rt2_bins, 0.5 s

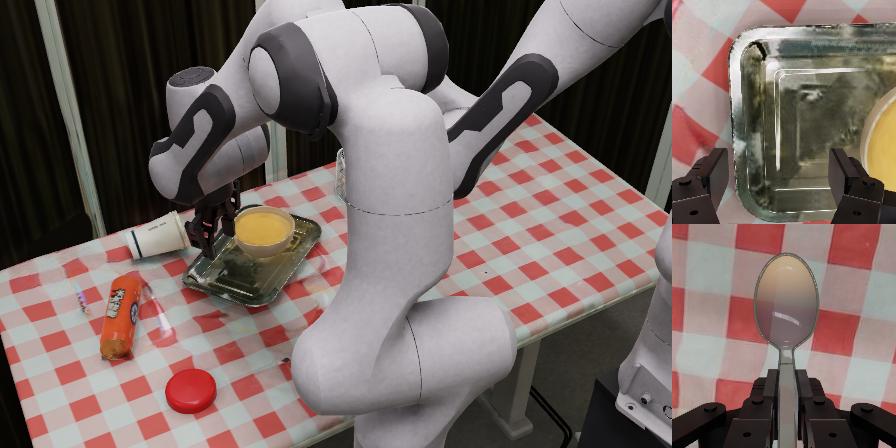R 366 7 123, -1 1 -100, -99 -16 1, 9. L 547 271 115, 3 -5 -100, 59 -80 6, 55. Camera -538 626 1059, 69 -37 -63, -47 -88 0

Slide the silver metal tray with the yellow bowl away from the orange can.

0 150 60 137 128 128 170 254 127 129 88 129 129 129 89
